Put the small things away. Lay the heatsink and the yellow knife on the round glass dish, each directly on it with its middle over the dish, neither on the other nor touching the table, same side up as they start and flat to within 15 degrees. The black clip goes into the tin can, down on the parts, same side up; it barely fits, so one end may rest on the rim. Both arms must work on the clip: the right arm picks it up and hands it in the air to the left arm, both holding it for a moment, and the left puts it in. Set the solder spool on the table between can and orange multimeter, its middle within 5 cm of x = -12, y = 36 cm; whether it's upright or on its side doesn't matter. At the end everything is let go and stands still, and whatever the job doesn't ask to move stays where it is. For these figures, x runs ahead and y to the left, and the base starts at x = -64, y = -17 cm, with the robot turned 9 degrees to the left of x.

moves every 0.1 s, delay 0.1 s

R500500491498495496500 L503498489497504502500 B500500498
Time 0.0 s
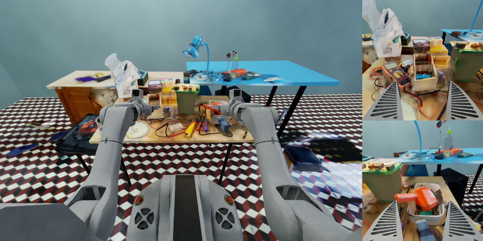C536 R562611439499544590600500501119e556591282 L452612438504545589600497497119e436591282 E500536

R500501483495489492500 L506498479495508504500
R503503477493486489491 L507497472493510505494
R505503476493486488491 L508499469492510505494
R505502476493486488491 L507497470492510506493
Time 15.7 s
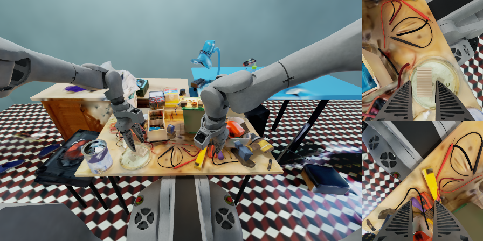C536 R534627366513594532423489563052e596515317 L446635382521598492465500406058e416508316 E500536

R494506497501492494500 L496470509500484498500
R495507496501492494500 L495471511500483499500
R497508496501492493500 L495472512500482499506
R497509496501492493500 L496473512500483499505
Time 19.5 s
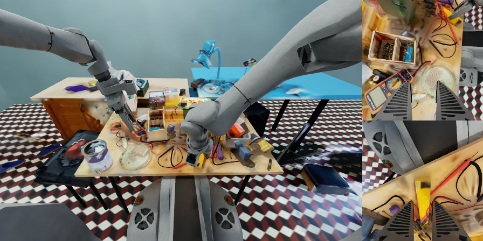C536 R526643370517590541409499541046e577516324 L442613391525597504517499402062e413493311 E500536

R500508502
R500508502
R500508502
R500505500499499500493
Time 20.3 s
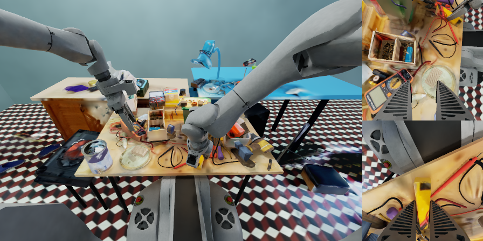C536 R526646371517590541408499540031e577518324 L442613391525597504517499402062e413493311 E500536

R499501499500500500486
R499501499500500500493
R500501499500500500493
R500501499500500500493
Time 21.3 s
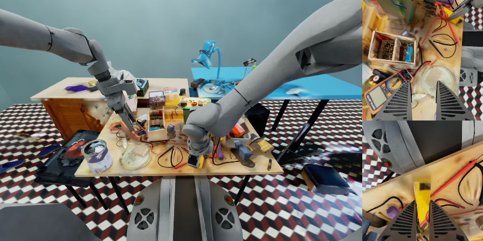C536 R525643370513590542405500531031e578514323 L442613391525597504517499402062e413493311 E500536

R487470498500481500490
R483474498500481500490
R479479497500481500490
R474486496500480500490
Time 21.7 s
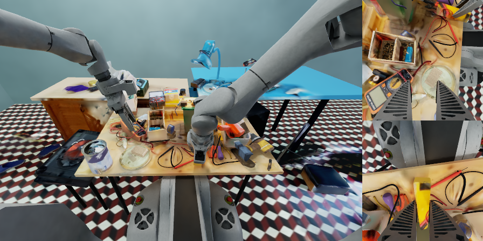C536 R518633369502590543400500505031e582503321 L442613391525597504517499402062e413493311 E500536

R471491496501480500490
R468496495500480500490
R466499495500481500490
R466499497500481500490
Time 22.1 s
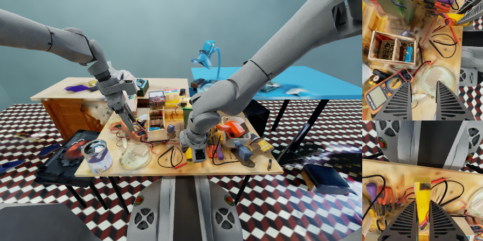C536 R506632367489590542403499478031e579499321 L442613391525597504517499402062e413493311 E500536

R464499496500480500490
R463498496501480500490
R463498496501481500490
R463498496500481500490
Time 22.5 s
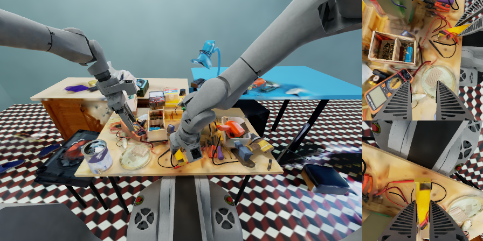C536 R492632365478590538412499453031e574498322 L442613391525597504517499402062e413493311 E500536

R463498496500480500490
R463499495500480500490
R463500494500481500490e484507503
R464500494500481500490e483509503
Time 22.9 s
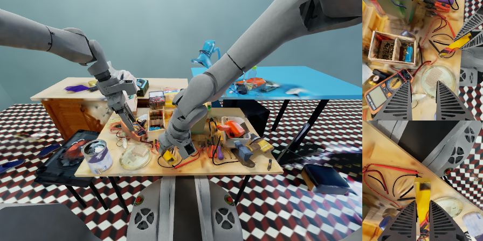C536 R476631363468590530431499428031e566499323 L442613391525597504517499402062e413493311 E500536

R465501493500481500490
R464501495500481499490
R463502496500480499490
R464504500500485500490
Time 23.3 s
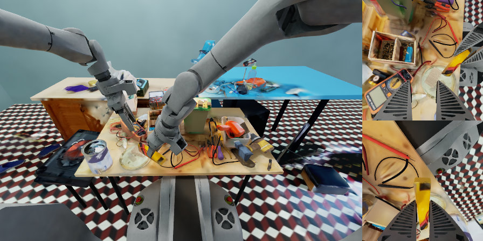C536 R462632363461590521452499412031e557502323 L442613391525597504517499402062e413493311 E500536

R465505502500491500490
R465507505500496500490
R465509507e475531500
R468512507e478536499
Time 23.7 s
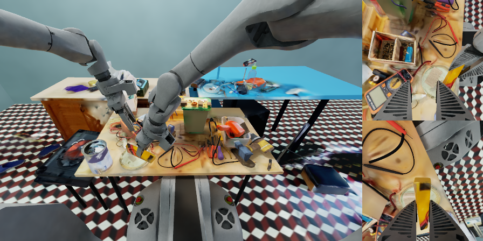C536 R450633365460590519457500410031e549509323 L442613391525597504517499402062e413493311 E500536

R473517507
R483521502
R490524498
R498521497e501526500
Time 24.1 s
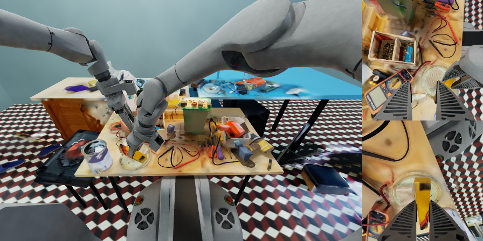C536 R444640368460590519456499410031e542520322 L442613391525597504517499402062e413493311 E500536

R498514498e504523500
R502509498499501500515
R501504500500501500515
R499499501500500500512
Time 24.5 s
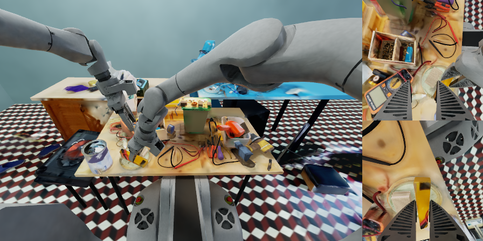C536 R444644367461590519456499410043e543526322 L442613391525597504517499402062e413493311 E500536

R499498500
R506483497e515494504
R513468493e526481507
R521463495
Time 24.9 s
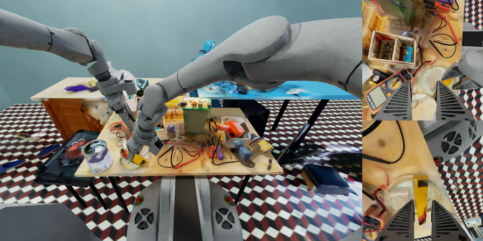C536 R446637365460590518457499410044e547522323 L442613391525597504517499402062e413493311 E500536

R520462497
R511475500
R505490502
R501497500
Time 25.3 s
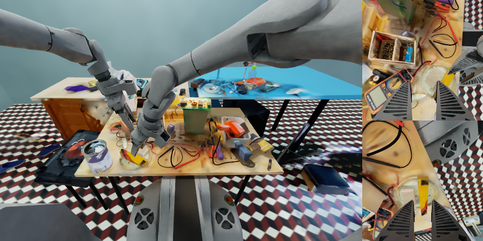C536 R450630364460590518457499410044e553515325 L442613391525597504517499402062e413493311 E500536

R500498500
R499498500
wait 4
R513499499499504500500 L503500500501501501500
R525499498499507500500 L507500500502501501500
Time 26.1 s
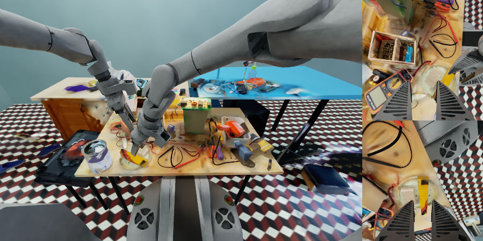C536 R452629364461590518455499411044e555515325 L443613391525597504517500401062e413493310 E500536

R532498499498509500500 L509500500503501501500
R535498499498510500500 L509501499503501502500
R538499500498511499500 L509501499503501502505
R538499499498511499500 L510500499503501502505
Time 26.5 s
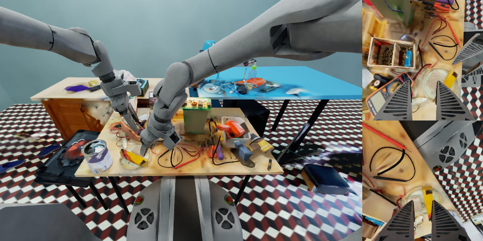C536 R465628363464591521443497418044e565512325 L447613391523597508514505401064e413491309 E500536

R537499499498511500500 L510500499503502502500
R537499499498510500500 L510500499503502502500
R537499499497510500500 L510500500503501502500
R537499499497511500500 L510500500503501502500
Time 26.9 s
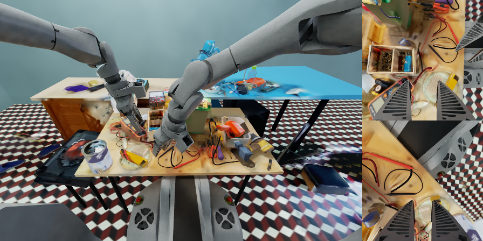C536 R479628361468592522433494426044e577510323 L452614391521597511512509401066e413489309 E500536

R538499499498511499500 L511500499503501501500
R537499499498511499500 L512499499503502501500
R537498498498511500500e530502490 L512499499503502501500
R537498498498511500500e531503488 L512500500503501502500
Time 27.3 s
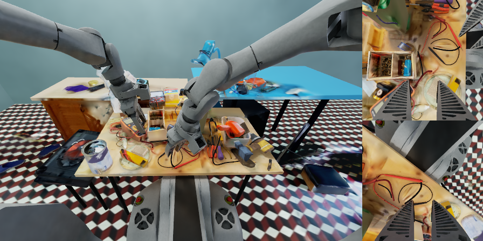C536 R494627361473593524422493437044e587508320 L456614390520597515509513401066e413488308 E500536

R537499497497511500500 L512500500503501502500
R536500498498511499500 L512500500503502502500
R537499499498511499500 L512500500504502501500
R536499498498511500500 L512500501504501501500e499501500
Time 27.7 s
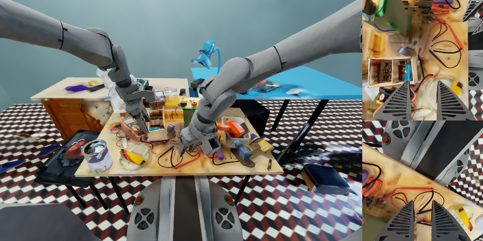C536 R508627359477594524414492450044e598508315 L461614391518596519506519402066e414487308 E500536

R537498498498511500500 L511501501503501502500
R537498498498511500500 L509504500503501502500
R537498499498511500500 L510504501503502502500
R536499498498511499500 L511503501503502502500
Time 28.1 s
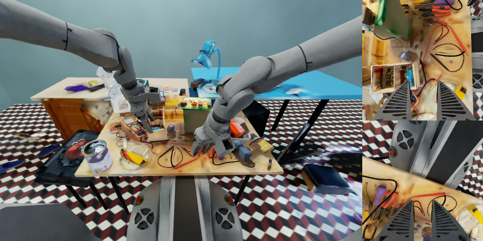C536 R525626358482595524407491465044e608508308 L466615392516596524504524403066e415487309 E500536

R536499498497511499496 L511503502503502502500
R536498498497511500500e522507479 L511504502503502502500
R537499497498510500500e523509477 L511505503504502502500
R536500495498510500500 L511505503504502502500
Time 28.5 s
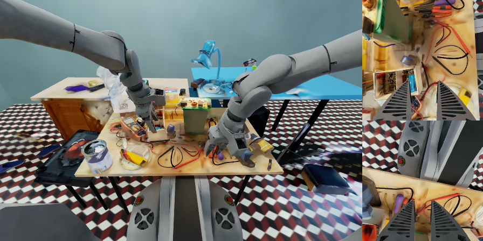C536 R537626358486596523403491477040e615508302 L470615393515595529501529404066e417487310 E500536

R537500495497511499500 L510505503503502502500
R537498496497511499500 L510505503503502502500
R537499497498511499500 L509506504503502502500
R537499497498511500500 L509506505503502502500
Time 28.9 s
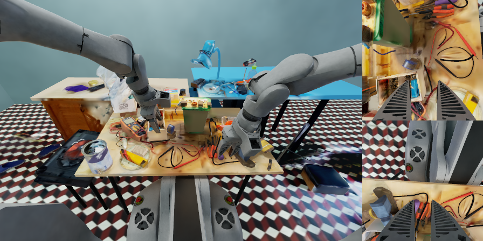C536 R551625356490597522401492492040e622510294 L474617395513594533497533406066e420488312 E500536

R536499496497511500500 L508506506504501502500
R537499497497511500500 L508506507504502502500
R537499498498510499500e512511478 L507507506503502502505
R537499497498510499500 L507506508503502502505
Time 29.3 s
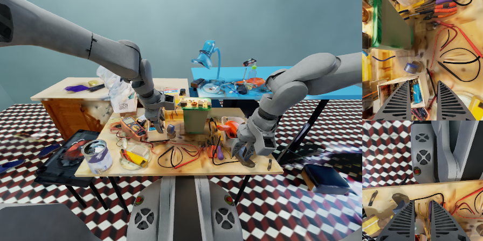C536 R568625354495598519401493508040e627513284 L478619398512592537494538408068e423490314 E500536

R536500497498511500500 L506505509504502502500
R537500497497512500500 L506505510504502502500
R537503497497512500500 L506506510504502502500
R537506499497511499500 L506506510504501503500
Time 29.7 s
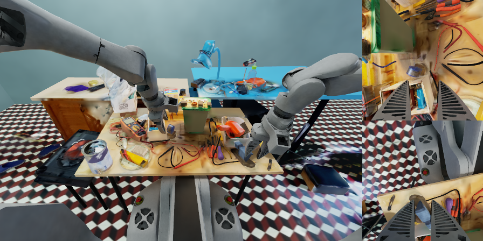C536 R582625354498599516403494523040e630516278 L481621401511590542491543410070e426492316 E500536

R536510500497511499500e502499493 L505506510503501502500
R535513501497512499500 L505506510503502502500e504511505
R532513506498512499500 L505506510504502502500e503512505
R530517506498511499500 L503509507503501502500
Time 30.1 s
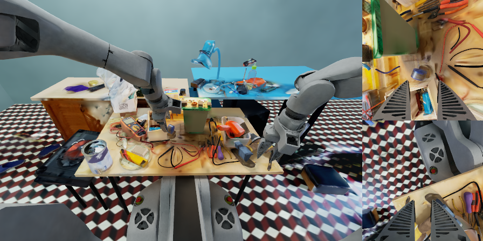C536 R595629355501599513408496538040e630517277 L483623405510589545487546412070e428495318 E500536

R519515501498507499500 L501506505
R516515500498506500500 L502503506502501501500
R515516501498506500500e497494508 L502502507
R516516502498506499500e497493510 L502502506502501501500
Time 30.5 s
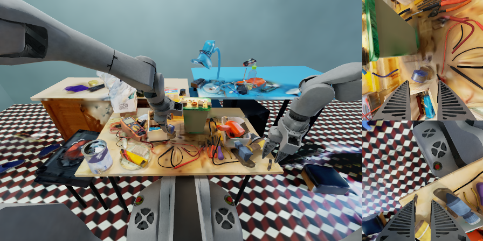C536 R600634355502599510411497545040e630517278 L484625406509588547486548413070e430496319 E500536

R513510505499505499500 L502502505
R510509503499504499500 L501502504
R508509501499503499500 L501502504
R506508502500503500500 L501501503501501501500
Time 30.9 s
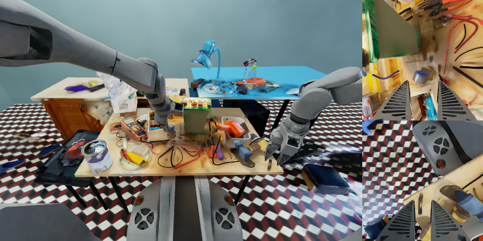C536 R605638357504600508413499550040e629516281 L484625408509587548485549414070e431497320 E500536

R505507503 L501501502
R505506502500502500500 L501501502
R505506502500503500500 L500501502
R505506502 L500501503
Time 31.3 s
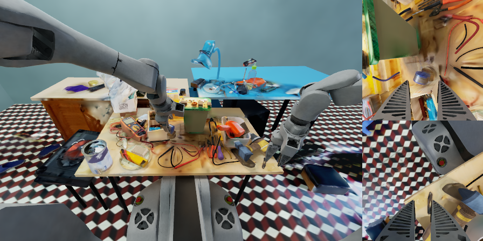C536 R606640357504600508415499553040e629517282 L485625408509587548485549414070e431498320 E500536

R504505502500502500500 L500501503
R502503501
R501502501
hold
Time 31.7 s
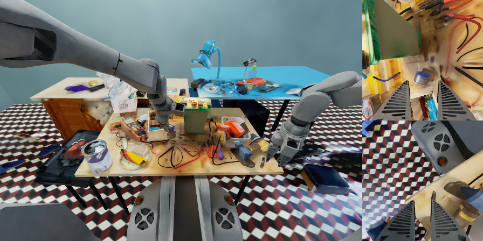C536 R607640358504600508416499554040e628517282 L485626409509587548485549414070e432498320 E500536

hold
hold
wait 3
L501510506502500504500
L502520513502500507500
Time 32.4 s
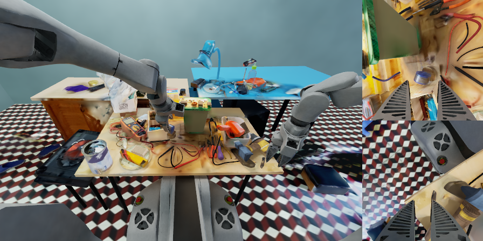C536 R607641358504600508416499554040e628517282 L485627410507587549484550415070e434500321 E500536

L503525514501500506500
L501523511
L501519507
L500514505
